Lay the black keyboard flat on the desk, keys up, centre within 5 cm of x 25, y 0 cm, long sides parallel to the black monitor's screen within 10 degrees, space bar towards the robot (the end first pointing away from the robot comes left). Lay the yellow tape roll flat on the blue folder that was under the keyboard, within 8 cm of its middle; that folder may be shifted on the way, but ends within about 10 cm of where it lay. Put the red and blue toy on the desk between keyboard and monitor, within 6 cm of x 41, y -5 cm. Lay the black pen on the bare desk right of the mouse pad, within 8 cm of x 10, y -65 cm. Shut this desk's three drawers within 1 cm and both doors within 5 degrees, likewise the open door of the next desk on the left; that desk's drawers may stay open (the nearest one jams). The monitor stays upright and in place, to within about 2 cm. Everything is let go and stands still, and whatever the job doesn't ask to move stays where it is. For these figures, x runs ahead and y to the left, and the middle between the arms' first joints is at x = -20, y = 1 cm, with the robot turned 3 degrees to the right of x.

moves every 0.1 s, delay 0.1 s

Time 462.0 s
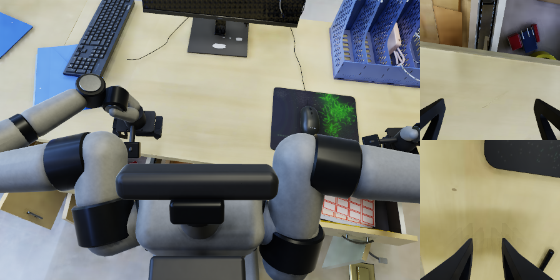C562 R635709344506600497499503600029e598602288 L448699359498600502400498500089e390623301

R479501437499491493471
R476506436500489494484
R473509438501487494500
R473516440502485494500
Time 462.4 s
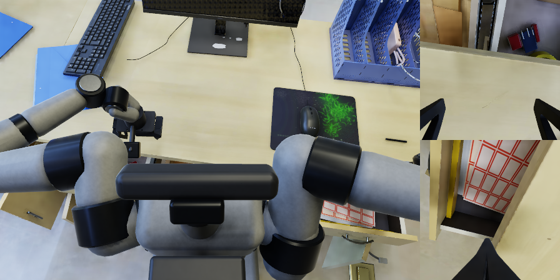C562 R624712319515599498482505598000e594592274 L448699359498600502400498500089e390623301

R471522443503483494500
R470534452505478495500
R468544457506475496500
R468556475508471498500
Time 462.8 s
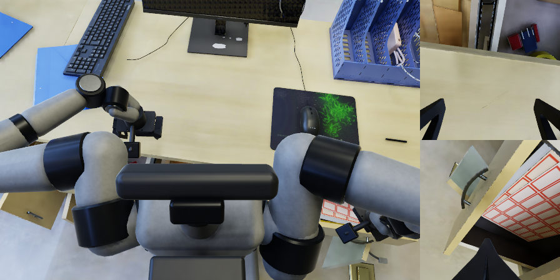C562 R614723298523597510455502589000e592593271 L448699359498600502400498500089e390623301

R470564486510468499500
R473563495510470500500
R470560493508473502500
R478544495505480502500
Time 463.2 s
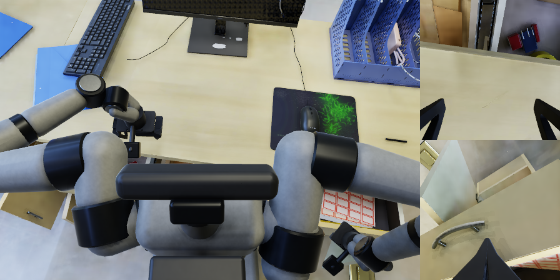C562 R605745293518593532423493563000e599615285 L448699359498600502400498500089e390623301

R485531499504486501500
R494515508503493500500
R499508510501497500500
R500502512
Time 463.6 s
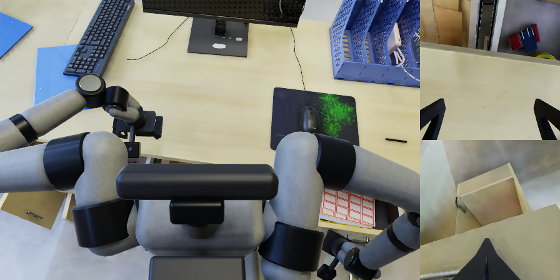C562 R600756294510592539413489549000e599630290 L448699359498600502400498500089e390623301

R502501515501499499500
R503500517502499498500
R503501520504500498500
R505501534509500497500
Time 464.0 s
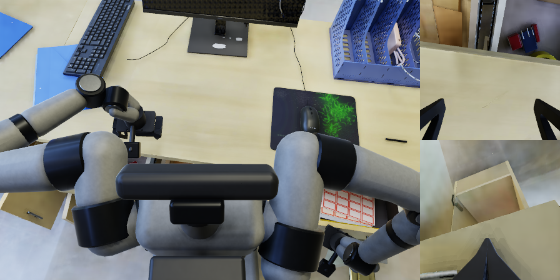C562 R601757299510591540413489547000e598631291 L448699359498600502400498500089e390623301

R506502545512499495500e500511502
R506502552514499494500e499514502
R506500550515500495500
R505501544514499495500
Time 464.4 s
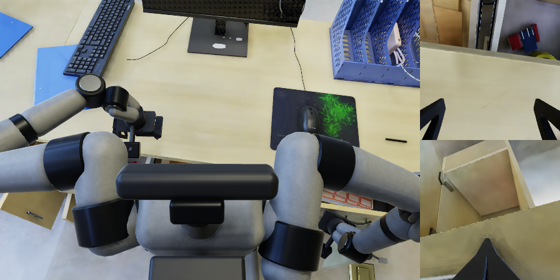C562 R603757315515583553411488545000e598635292 L448699359498600502400498500089e390623301

R506502543514499495500
R505501546514499495500
R505500547514500495500
R505500547514499495500
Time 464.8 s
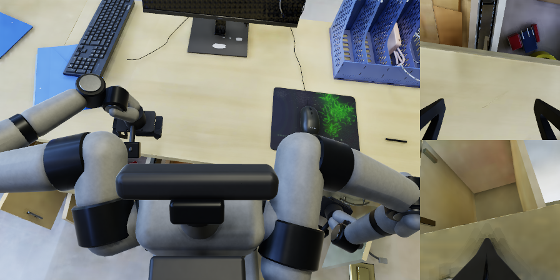C562 R606758332520572567410487541000e596642295 L448699359498600502400498500089e390623301

R504501547514499495500
R503501539512500495500
R502501532510500496500
R500501523505499499500
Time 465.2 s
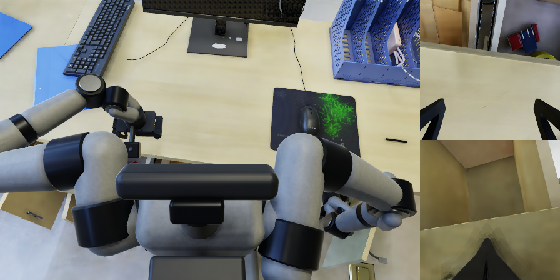C562 R609759348524558578409487539000e593651298 L448699359498600502400498500089e390623301

R499500518
R499499516
R500499518
R499498513e501502499
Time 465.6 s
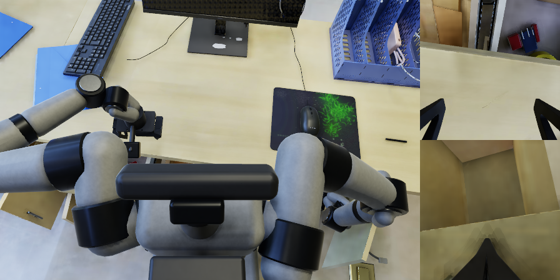C562 R610759354524556579408486538000e591653299 L448699359498600502400498500089e390623301

R499498508e501502497
R500500500500500500500
R500500500500500500500
hold
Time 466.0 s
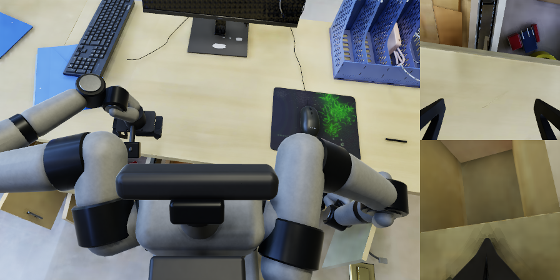C562 R610760355523556579408487536000e592653298 L448699359498600502400498500089e390623301

hold
hold
R500498482505504500500
R499497463509508499500
R503501439507510499500
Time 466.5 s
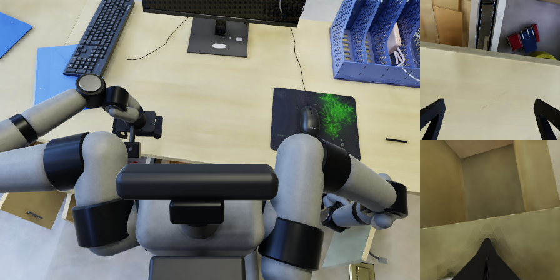C562 R610758353526551582409485539000e592654297 L448699359498600502400498500089e390623301

R511503425503511500500
R531499431494510499500
R546496440486508498500
R558492449482506498500
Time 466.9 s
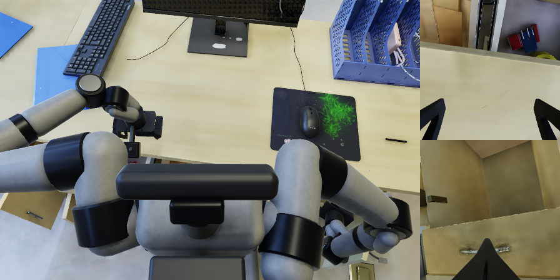C562 R616759328537552577415485551000e593656288 L448699359498600502400498500089e390623301

R559491450480505498500e516466491
R555496450479505499500e513471492
R554499449477504499500
R548508454476502499500
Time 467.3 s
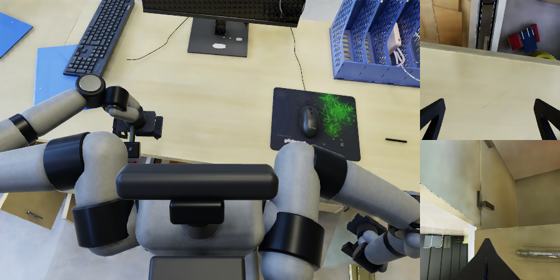C562 R637757310542570558419501558000e599645286 L448699359498600502400498500089e390623301

R545513464477500498500
R529526483478496499500
R512539494479493501500
R495537506486494503500
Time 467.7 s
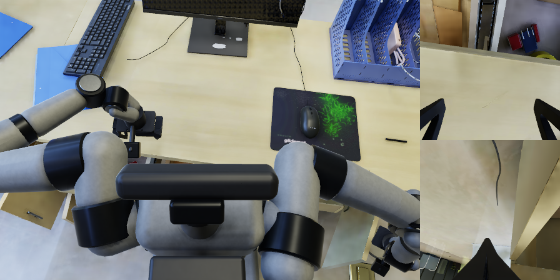C562 R654763298543584533417522552000e599646287 L448699359498600502400498500089e390623301

R488528507491496502500
R489515504494497501500
R491506507497499500500
R489502507
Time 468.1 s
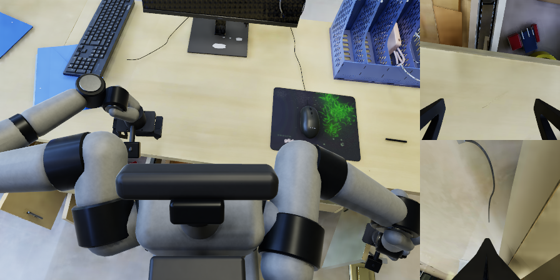C562 R651773301539588525414526544000e596653289 L448699359498600502400498500089e390623301

R486501506
R485500507501499501500
R485500508502499501500
R478500516508498502500
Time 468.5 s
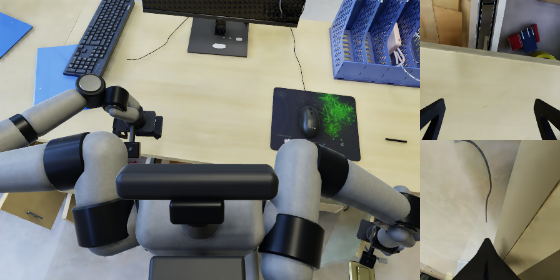C562 R646773304539589525414525543000e596651290 L448699359498600502400498500089e390623301

R471500524513497504500
R467501528515497505500
R465502529515497505500
R465502531514497505500
